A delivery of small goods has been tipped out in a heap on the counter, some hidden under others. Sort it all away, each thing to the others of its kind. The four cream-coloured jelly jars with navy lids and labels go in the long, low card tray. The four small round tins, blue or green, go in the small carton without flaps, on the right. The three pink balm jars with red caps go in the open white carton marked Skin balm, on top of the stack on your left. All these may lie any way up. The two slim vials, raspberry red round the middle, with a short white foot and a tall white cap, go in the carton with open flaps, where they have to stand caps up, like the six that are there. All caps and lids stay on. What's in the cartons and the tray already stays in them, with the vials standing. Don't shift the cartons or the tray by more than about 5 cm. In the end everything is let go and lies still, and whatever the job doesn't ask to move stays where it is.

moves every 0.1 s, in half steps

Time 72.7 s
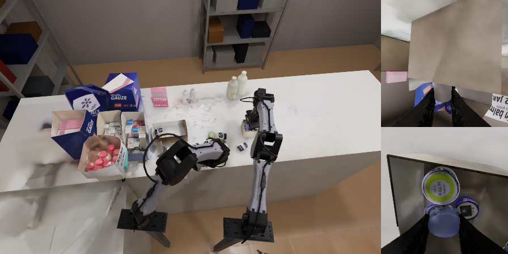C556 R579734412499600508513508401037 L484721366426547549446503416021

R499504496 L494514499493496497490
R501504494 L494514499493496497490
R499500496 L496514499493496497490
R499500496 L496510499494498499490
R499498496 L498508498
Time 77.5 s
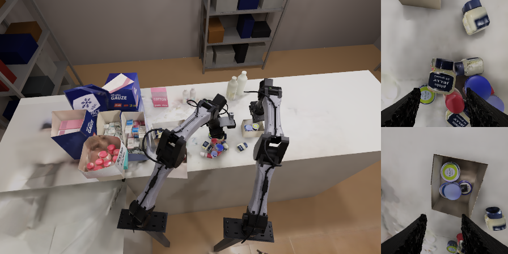C556 R579712411501598522514522403045 L535722393538592505511501401058

R501502504 L510482510505500493500
R501502504 L505486505
L501488504
L501488504
L499490504
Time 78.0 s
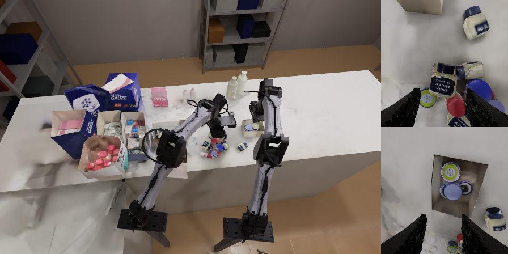C556 R579712411501598522514522403045 L537722393540591506511502401058

L499490504
L498490502
L498492502
L500494500
L500494500
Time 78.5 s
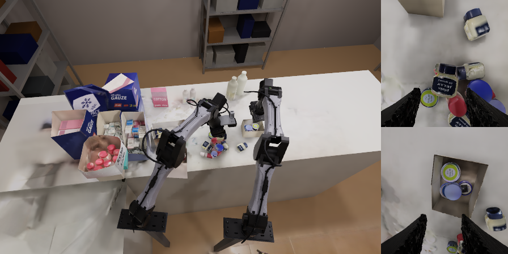C556 R579712411501598522514522403045 L537721394541591507511503401058

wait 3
R500504500
R500506500
R500506500
R500506500
R500506500 L500520498496502503500
R500506500 L504540499495502505500
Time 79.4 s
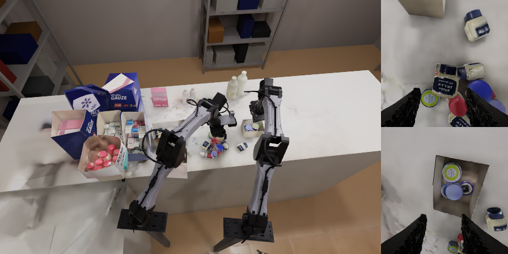C556 R579711411502597523514523404045 L537720394541591507511503401058

R500506500 L508558498493502506500
R500506500 L510578498489504508500
R500504498 L509592496488504511500
R500504500 L509594494488504511500
R500504498 L504574491489504508500
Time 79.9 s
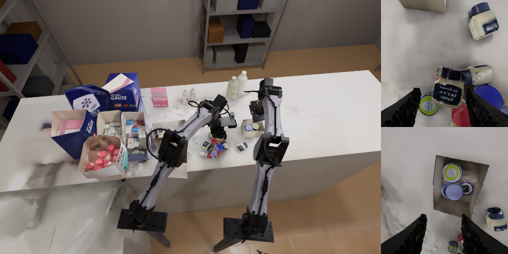C556 R579711411502597523514523404045 L538726395539592505511501401058

R500504498 L503554493493502506500
L503544495493502506482
L503544495493502506482
L503544495495502505490
L500548490493502506500
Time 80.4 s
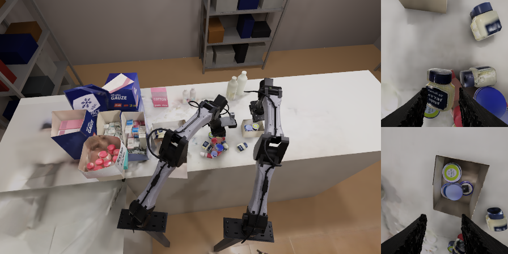C556 R579711411502597523514522404045 L538727396539592505511501401041

L500546490493502506500
L500538490493502506500
L501510494498502502460
L503480495504502497460
L502432498507496494482
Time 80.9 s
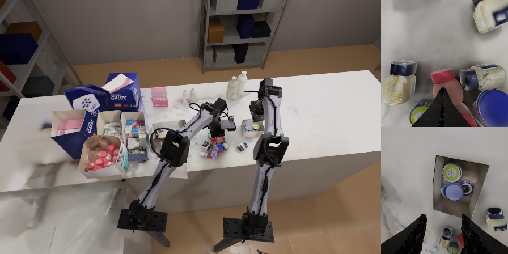C556 R579711411502597523514523404045 L537733395537593501511497401000

L502394498511488494500
L478350504514472491500
L455310511518458490500
R487488488500496500500 L410304520520440488500
R475470479500492500500 L371328526518428488500
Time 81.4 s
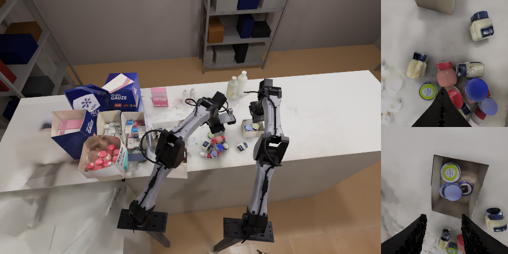C556 R579714410501598521514520403045 L532716394537592511527500404000

R442444455504480499500 L334386538514418489500
R412406436512470498500 L328424558518412488500
R381402418518458496500 L333454563522410487500
R369414419524454495500 L343460563528410486500
R371462420524450497500 L350466563528416488500
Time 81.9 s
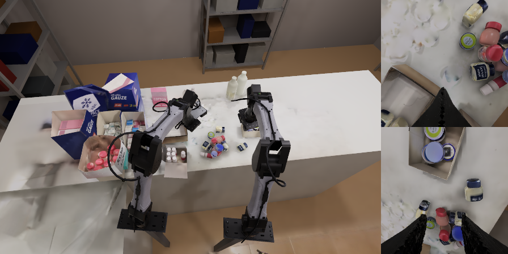C556 R560708393498598518533517407045 L498714398527593527571500430000

R377502425522450498500 L350470565526422489500
R382530430520448498500 L362484565519436494500
R381532438522446500500 L374500554508450500500
R387528447515450501500 L409498543506466501500
R392524453506456501500 L435506532502476502500
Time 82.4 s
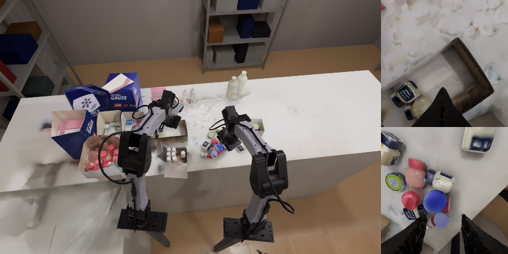C556 R536721374495599515562515423045 L474718405517592534590500457000

R416512470504466501500 L464504524504484501500
R438508474500474502500 L480496520507490503500
R469498486502486502500 L486482519509492502500
R484494493502492502500 L486480519511492502500
R491492496502494502500 L486480519511492502500
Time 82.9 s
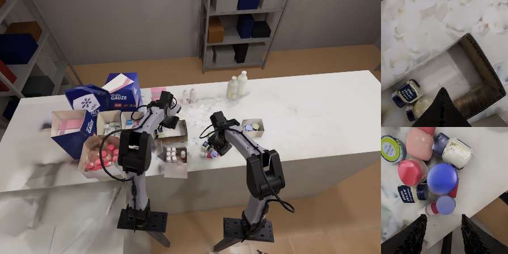C556 R528724370494599514570514430045 L472721406516593533591499459000

R491490498502494502500 L486480519511492502500
R491490498502494502500 L489480517508494500500
R491490498 L490482512508494500500
R493490497 L494482509506496499500
R493490497 L497484507
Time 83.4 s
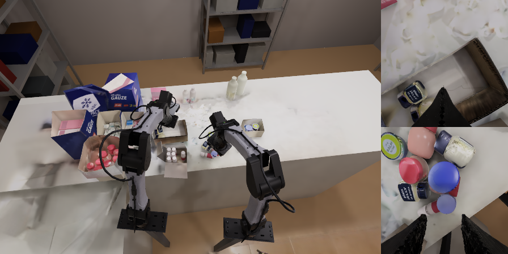C556 R527724370493599514572514432045 L471720408514592536592501462000

R496490499 L500484502
R498490498 L500486502
R498490500 L502486502
R498490500 L502486502
R498492500 L502486502
R500494500 L502486502
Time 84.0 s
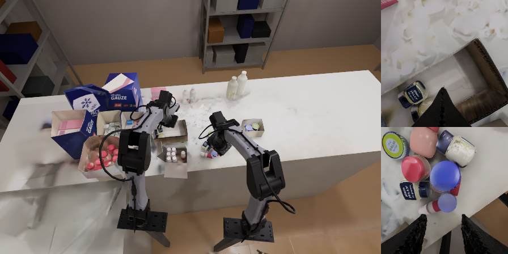C556 R527723370493599515572515432045 L470720408514592536593501462000

R498496500 L502488502
L502488502
L502492502
L500498500
hold
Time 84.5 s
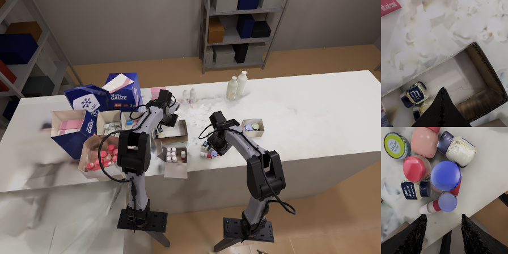C556 R527723370493599515572516432045 L470718408514592538593501462000

L500504498
L500504498
L500504498
L500504498
L500504498
L500504498
R498520500494500499500
R496540499487500497500 L500504498
R496560499482500493500
R496576499476500493500
R495570503480500492500
R495554507485500495500
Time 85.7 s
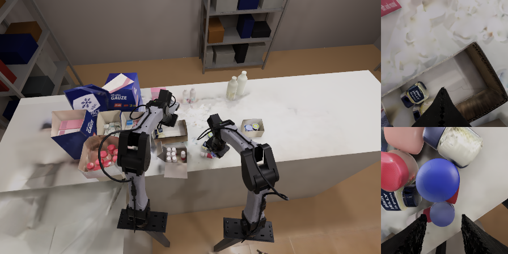C556 R527733369496600505573506432045 L470718408514592538593501462000

R495532507491500498500
R495520507
R497516505
R497514505
R497514505
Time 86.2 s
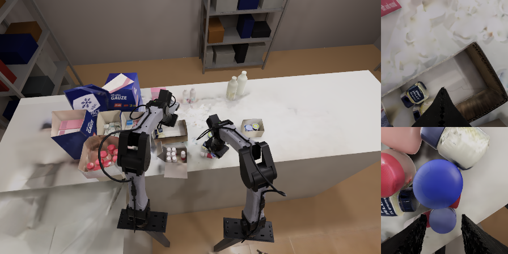C556 R526734369497600503573505431045 L470718408514592538593501462000

R497514505
R498510502
R498504500
hold
hold
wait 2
